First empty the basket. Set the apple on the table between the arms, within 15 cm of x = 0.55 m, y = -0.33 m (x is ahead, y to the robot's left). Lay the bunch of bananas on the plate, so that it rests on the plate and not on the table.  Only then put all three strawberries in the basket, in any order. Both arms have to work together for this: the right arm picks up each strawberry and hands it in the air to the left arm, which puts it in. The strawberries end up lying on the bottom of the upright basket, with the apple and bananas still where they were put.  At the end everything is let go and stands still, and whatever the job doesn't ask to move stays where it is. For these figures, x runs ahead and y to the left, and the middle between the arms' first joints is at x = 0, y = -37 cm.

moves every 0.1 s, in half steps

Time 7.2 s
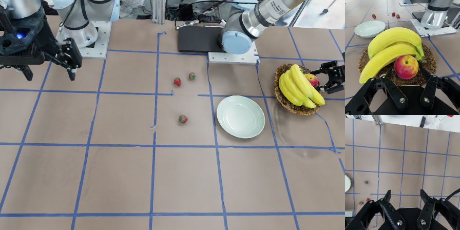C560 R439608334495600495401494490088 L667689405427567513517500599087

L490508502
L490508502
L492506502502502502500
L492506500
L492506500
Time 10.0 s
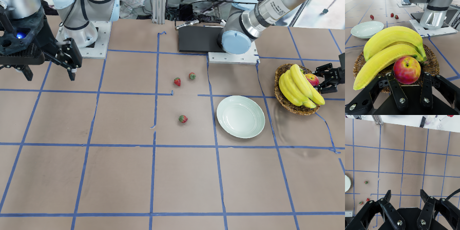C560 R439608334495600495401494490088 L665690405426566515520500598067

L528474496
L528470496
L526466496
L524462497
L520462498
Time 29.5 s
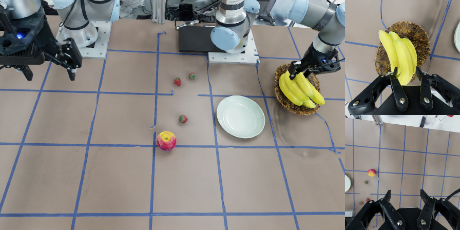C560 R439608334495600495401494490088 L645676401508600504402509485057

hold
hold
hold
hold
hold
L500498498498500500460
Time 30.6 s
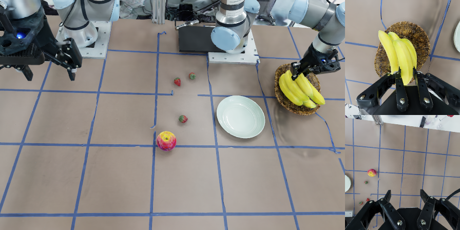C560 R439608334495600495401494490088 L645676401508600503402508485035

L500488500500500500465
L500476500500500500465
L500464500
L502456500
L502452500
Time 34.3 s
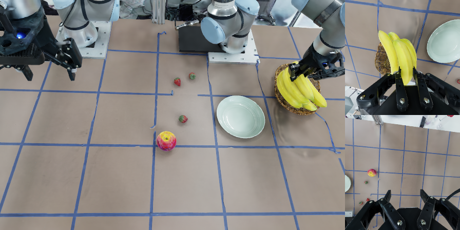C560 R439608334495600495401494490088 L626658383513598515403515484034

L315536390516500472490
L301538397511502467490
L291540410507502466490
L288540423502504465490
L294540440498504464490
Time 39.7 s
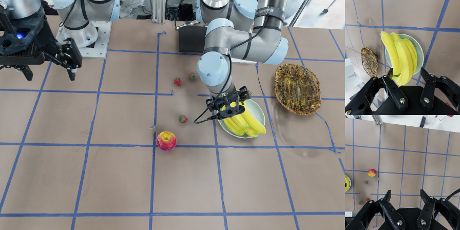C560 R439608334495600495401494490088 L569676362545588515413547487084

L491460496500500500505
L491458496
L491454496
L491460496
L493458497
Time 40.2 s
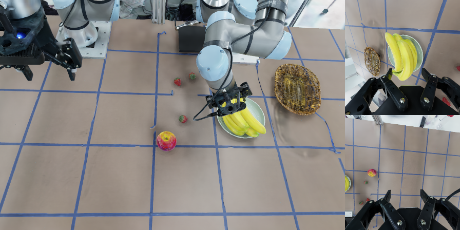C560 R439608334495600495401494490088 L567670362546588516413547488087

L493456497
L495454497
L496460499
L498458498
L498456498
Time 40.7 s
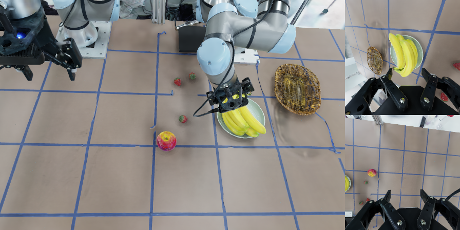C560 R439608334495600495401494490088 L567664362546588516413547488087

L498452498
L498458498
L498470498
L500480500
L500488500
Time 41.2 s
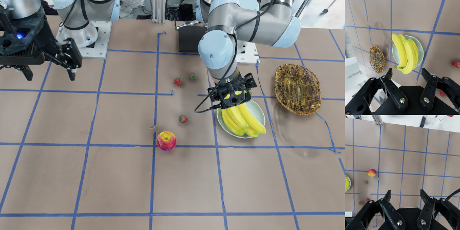C560 R439608334495600495401494490088 L567659361546588516413547488087

L500494500
L500496498
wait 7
L505502503500496502500
L521506510503488505500
L543514519505476511500
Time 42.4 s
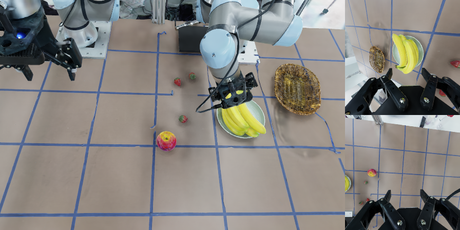C560 R439608334495600495401494490088 L567658361544588516413546486087

L571522531508462517500
L594532546512448524500
L612536561515432531500
L623538573515418538500
L625538583514406544500
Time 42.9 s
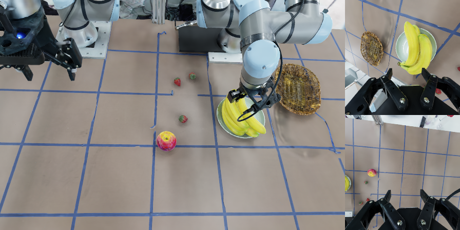C560 R439608334495600495401494490088 L580662367529591530413538467087

L623534589513394548500
L617528591510386553500
L608520586506378556500
L597510577501374557500
L590502564496372556500
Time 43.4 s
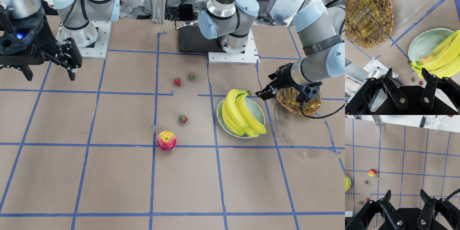C560 R439608334495600495401494490088 L599666381478590537442519421087

L585492551492372555500
L584486538487376552500
L584480526486380548500
L582476518483388543500
L580474511484400536500
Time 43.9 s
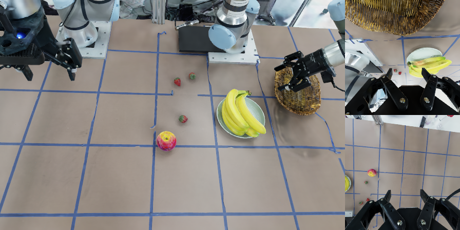C560 R439608334495600495401494490088 L612664387440580505499505400087

L574474508485414532500
L562478504487430525500
L548484504490448519500
L531490503494466512500
L517494502495480507500
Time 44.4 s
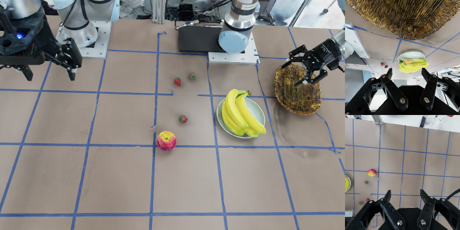C560 R439608334495600495401494490088 L621661388434572479531500405087

L508498500498490502500
hold
hold
hold
hold
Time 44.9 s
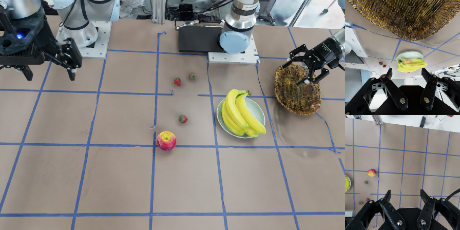C560 R439608334495600495401494490088 L622661388434571475535500406087

R506504499500496500500
R521518493500488500500
R546538488502472500500
R578566480504454501500
R610592477504434501500
R641618479506418501500
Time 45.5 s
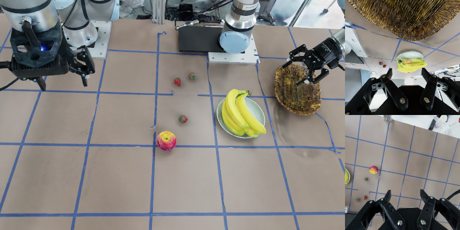C560 R447615332496600495404494473088 L622661388434571475535500406087

R669642487506402501500
R694662497506388501500
R656630502504412501500
R669642515504404501500
R679654531506398501500
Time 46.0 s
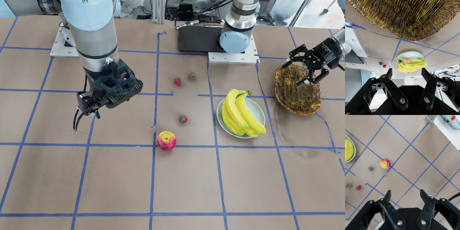C560 R472636331497600496429495430088 L622661388434571475535500406087

R700674551506386501500
R660640548504408501500
R666648563504402499500
R665652578504400499500
R671662593506394499500
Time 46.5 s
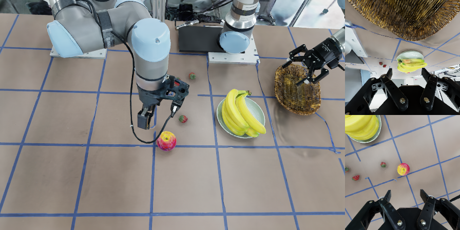C560 R495656338499600497469497405088 L622661388434571475535500406087

R634628578504416499500
R628626586504418499500
R616618589504424499500
R608614590502426500500
R595600583502434500500
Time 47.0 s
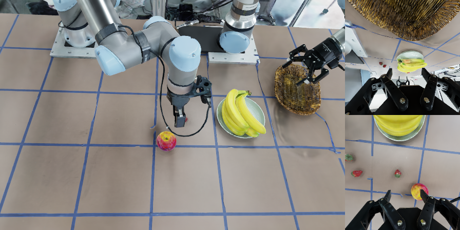C560 R517677352500600499517499402088 L622661388434571475535500406087

R570578566502450500500
R547552545502466500500
R527532527502480500500
R514518515500490500500
R506510509
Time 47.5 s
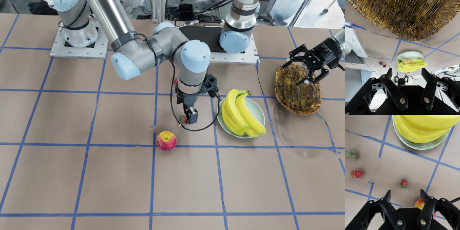C560 R524685358500600500534500406088 L622661388434571475535500406087

R503506505
R502502502
R500500500
hold
hold
hold
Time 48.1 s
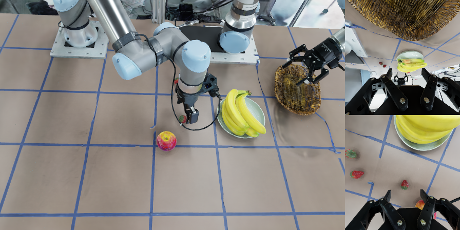C560 R525686359500600500535500406088 L622661388434571475535500406087

R500508498500500500471
R500518498500500500471
R500526498500500500471
R500530498
R500532500500500500478
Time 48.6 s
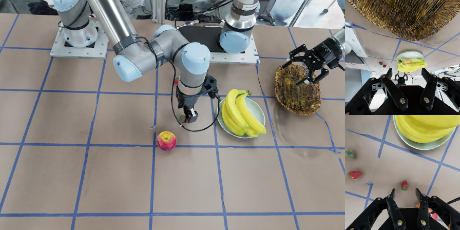C560 R525688359500600500535500406062 L622661388434571475535500406087

R500530500500500500494
R500526500
R500522500
R500520500
R500520500
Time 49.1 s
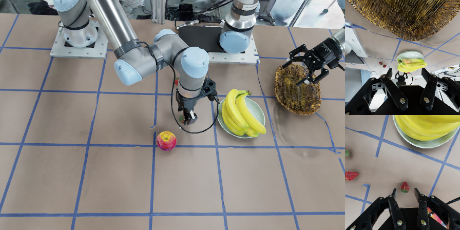C560 R525692359500600500535500406058 L622661388434571475535500406087

R498518500
R498518500
R498516498
R500514498
R500514498
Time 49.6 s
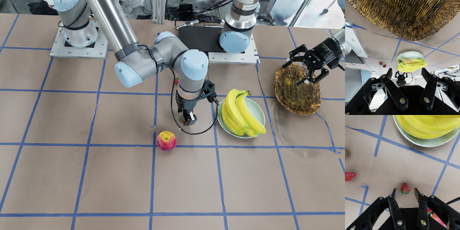C560 R525694359500600500535500406058 L622661388434571475535500406087

R500512498
R500512498
R498510500
R498510500
R498510500
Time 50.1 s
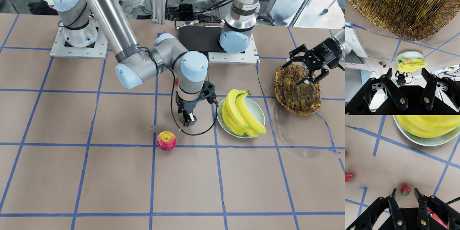C560 R525696359500600500535500406058 L622661388434571475535500406087

R498510498
R500510498
R500510498
R500510498
R500510498
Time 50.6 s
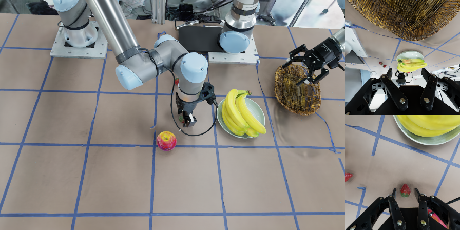C560 R525697359500600500535500406058 L622661388434571475535500406087

R498508498
R498506500
R498504500
hold
hold
hold
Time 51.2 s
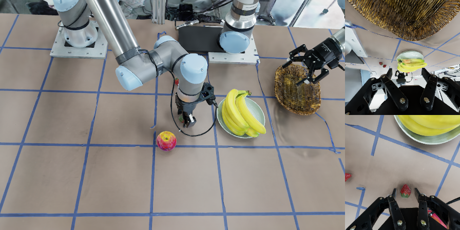C560 R525698359500600500535500406058 L622661388434571475535500406087

R500500498500500500460
R500500498500500500460
R500500500500500500460
hold
R500498500500500500460
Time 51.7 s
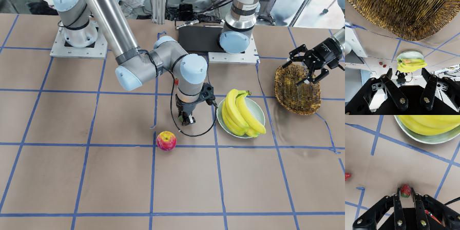C560 R525698359500600500535500406032 L622661388434571475535500406087

R500498500500500500465
R500486500500500500472
R500474500500500500472
R500462500500500500472
R502452500
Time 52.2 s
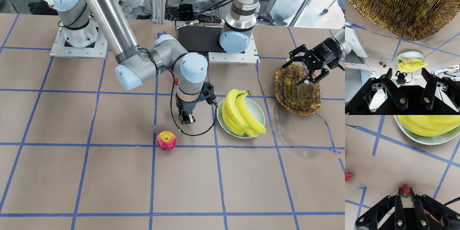C560 R524696359500600500535500406028 L622661388434571475535500406087

R502450500
R502448500
R502454500
R502454500
R502452500
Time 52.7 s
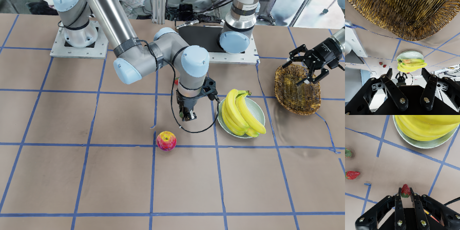C560 R525689359500600500535500406028 L622661388434571475535500406087

R502450500
R502448500
R500448502
R500446502
R500452502
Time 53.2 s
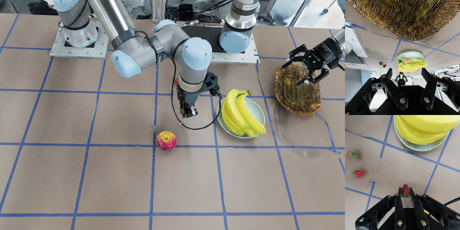C560 R524682359500600500535500406028 L622661388434571475535500406087

R502452502
R502452502
R502450502
R502448502
R502448502
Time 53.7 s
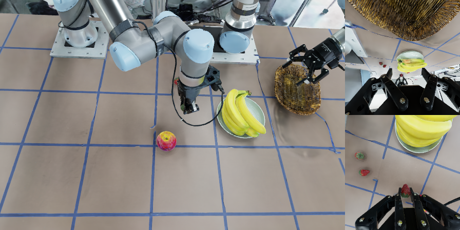C560 R524676359500600500535500406028 L622661388434571475535500406087

R502446502
R502452502
R502452502
R502452502
R502450502
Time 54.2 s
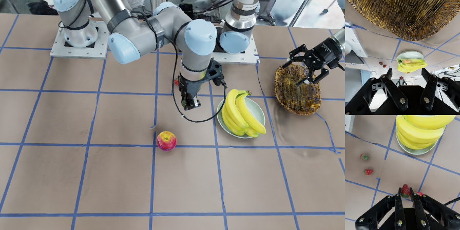C560 R524669359500600500535500406028 L622661388434571475535500406087

R502448502
R502448502
R500446502
R500452502
R500464502
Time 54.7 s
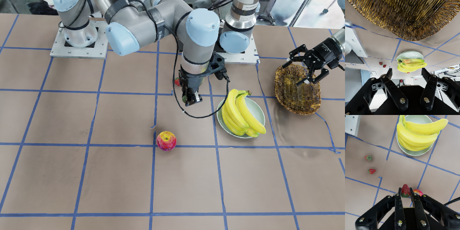C560 R524662359500600500535500406028 L622661388434571475535500406087

R502476502
R502486502
R502490502
R502494502
R502494502
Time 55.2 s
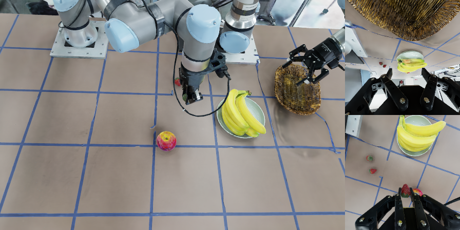C560 R525660359500600500535500406028 L622661388434571475535500406087

R502496502
hold
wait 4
R508502498502498500490
R531504499501490494490
R567510497501476485490
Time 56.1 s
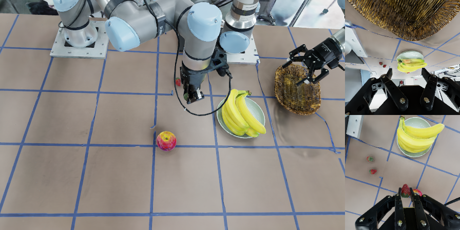C560 R526659359501600500536499407028 L622661388434571475535500406087

R613516499499460476490
R658520501496444466490
R701520508494430456490
R735520517490416447490
R761518529486406440490
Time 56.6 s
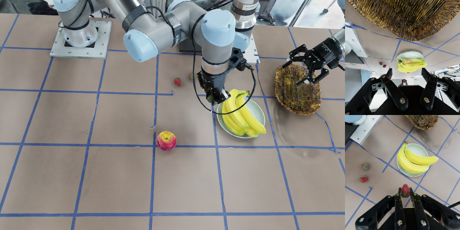C560 R550661359520598501561488422028 L622661388434571475535500406087

R705514528487424452490
R714510542484418448490
R722506557479414445490
R738502574474404438490
R746498592469398433490
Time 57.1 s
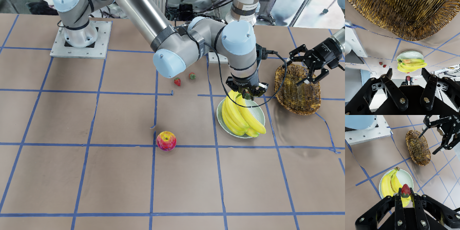C560 R585662366546589507582461457028 L622661388434571475535500406087

R737494605464398430490
R716492613462404433490
R688492616463412437490
R656492608466424442490
R622494594473438453490
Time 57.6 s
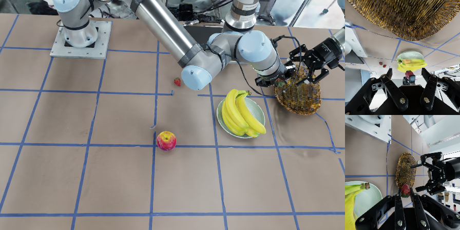C560 R614661381565573519574433503028 L622661388434571475535500406087

R586498571480454464490
R554500547486470476490
R530502526493484487490
R515504513496492493490
R508504506
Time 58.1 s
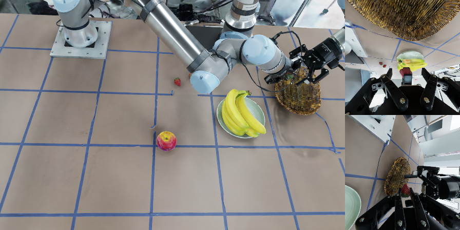C560 R625659389572565526561424521028 L622661388434571475535500406087

R503506503
R502506502
R500506500
R500506500
hold
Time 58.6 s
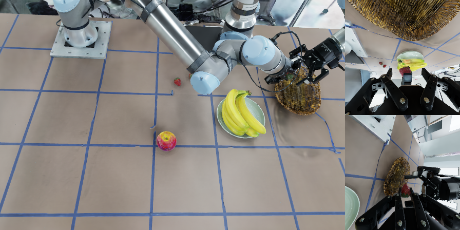C560 R625660389572564527560423522028 L622661388434571475535500406087

hold
hold
L500500500500500500460
L500500500500500500460
L500500500500500500460
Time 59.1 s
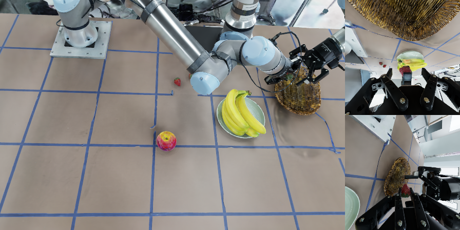C560 R625660390572564527560423522028 L622661388434571475535500406079

hold
L500500500500500500460
L500498500500500500460
L500498500500500500460
L500498500500500500460
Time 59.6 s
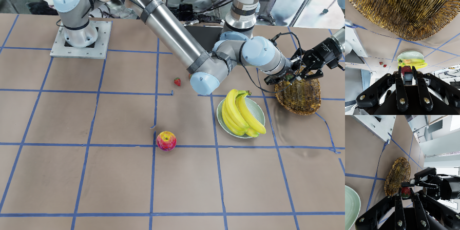C560 R625661389572564526560423522028 L622661388434571476535500406034

R501496504 L502498498498500500465
R501496504 L502498498498500500466
R501496504 L502498498498500500466
R501496504 L502500498500500500466
R501498504
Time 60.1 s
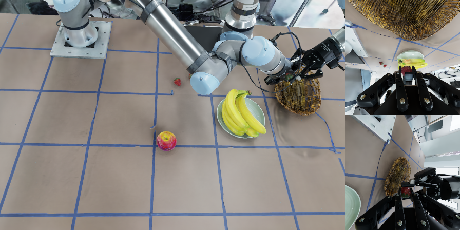C560 R625661389572564526560423522028 L622661388434571476535500406033

R501498504
R501498504
R501498504
R501496504
R501496504
R501496504
R501496504500498500530
R501496504500498500530
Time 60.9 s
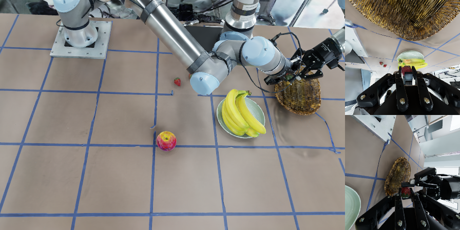C560 R625661389572564526560423522028 L622661388434571476535501406033

R501496504500498500530
R501496504500498500530
R494488499500500500529
R484480493500500498514
R475472491
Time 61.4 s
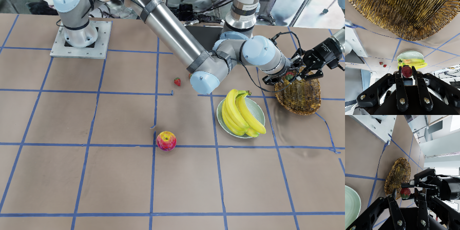C560 R624660389571565527561424522058 L622661388434571476535500406033

R468468487
R466466485
R466468487
R475474489
R482482492
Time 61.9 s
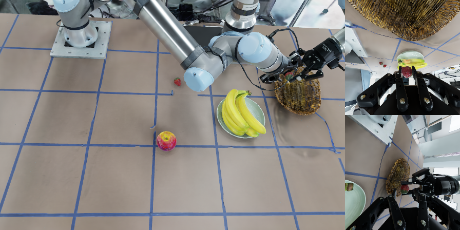C560 R620656388572564527560423522058 L622661388434571476535500406033

R490490494
R495494497
R497496497
R498496498
R498496498
hold
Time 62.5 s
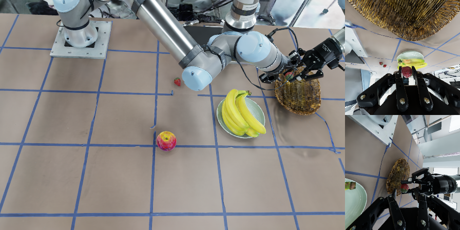C560 R619655387572564527560423522058 L622661388434571476535500406033

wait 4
R490504500499500504500
R459514501495504513500
R410526502488508529500
R346542508481510545500
R277558519475512563500
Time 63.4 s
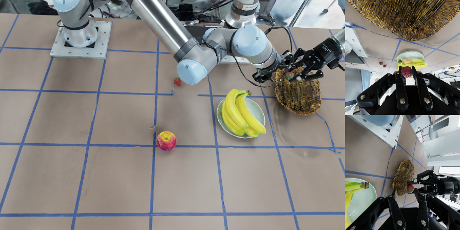C560 R610657387566572522568431524058 L622661388434571476535500406033

R207568537472510576500
R254556535477506563500
R212560550477502569500
R286544540483500551500
R242548556481498560500
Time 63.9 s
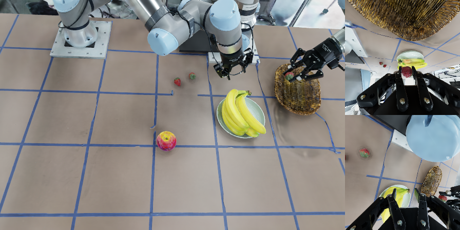C560 R571665393538592510587460528058 L622661388434571476535500406033

R212548567480494564500
R263538557485496553500
R248536563486492554500
R268532561487492550500
R305526552489492541500
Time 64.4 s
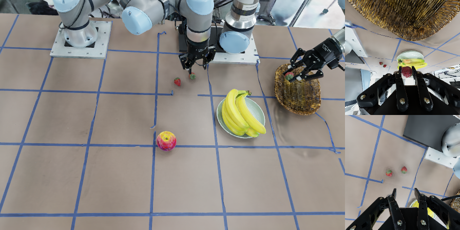C560 R534671402511599503594489533058 L622661388434571476535500406033

R361518537492494530500
R413510524496496519500
R454506512498498511500
R477504507
R488502503
